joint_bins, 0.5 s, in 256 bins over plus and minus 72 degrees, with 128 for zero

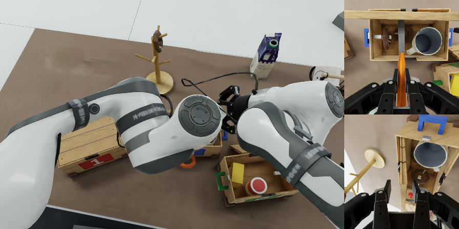R joints 19 -7 9 -130 43 146 72, 508 -65 222, 25 54 -80, -91 -15 -39, 40. L joints -37 -4 -16 -118 13 120 -67, 398 10 211, 23 6 -97, 19 -98 -1, 15. Camera 147 0 880, 44 9 -89, 19 -98 -1

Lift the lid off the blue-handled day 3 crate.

128 128 128 128 128 128 128 116 128 128 128 128 128 128 128 0
